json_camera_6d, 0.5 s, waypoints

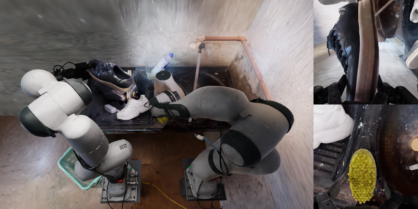R 32 47 1068, 1 51 86, 96 -24 14, 89. L -353 -210 982, 90 -34 27, -14 35 93, 62. Camera 1000, -1 -51 -86
{"right": {"position": [0.032, 0.047, 1.068], "rotation": [-0.277, -0.826, 0.492, 0.961, -0.242, 0.135], "gripper": 0.089}, "left": {"position": [-0.353, -0.210, 0.982], "rotation": [0.413, 0.870, -0.268, -0.139, 0.351, 0.926], "gripper": 0.062}}

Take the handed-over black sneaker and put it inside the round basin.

{"right": {"position": [-0.005, -0.088, 0.975], "rotation": [-0.566, -0.800, 0.199, 0.779, -0.441, 0.446], "gripper": 0.089}, "left": {"position": [-0.342, -0.223, 0.994], "rotation": [0.707, 0.687, -0.166, -0.125, 0.353, 0.927], "gripper": 0.023}}
